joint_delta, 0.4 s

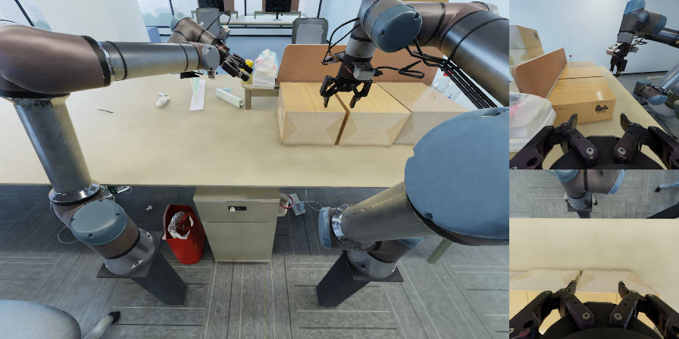R joints 86 -113 103 -89 -90 -3, 370 -306 208, 15 0 -99, 2 100 0, 87. L joints 59 -75 84 -129 -142 -125, 538 10 255, -14 -83 -53, -99 16 0, 88. Camera -278 -18 514, 72 1 -69, 1 -100 0

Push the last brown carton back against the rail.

R499507441552501499501
